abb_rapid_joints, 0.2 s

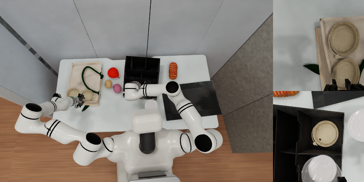R joints 101 113 30 57 74 -74 -1, 357 51 139, 28 -2 -96, -96 7 -28, 3. L joints -44 -39 2 -95 -107 9 84, 332 404 120, 34 -7 -94, 92 -19 34, 23. Camera -40 37 1278, 34 0 -94, -4 -100 -1
T_ROB_R: MoveAbsJ [101.4,112.9,29.7,56.7,73.7,-74.2,-1.2], vmax, fine, tool0;
T_ROB_R: g_MoveTo 3.2;
T_ROB_L: MoveAbsJ [-44.3,-38.9,2.4,-94.6,-106.8,8.8,83.7], vmax, fine, tool0;
T_ROB_L: g_MoveTo 23.2;

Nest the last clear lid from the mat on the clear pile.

T_ROB_R: MoveAbsJ [103.2,115.0,30.6,52.3,74.4,-73.9,-3.1], vmax, fine, tool0;
T_ROB_R: g_MoveTo 0.0;
T_ROB_L: g_MoveTo 23.1;
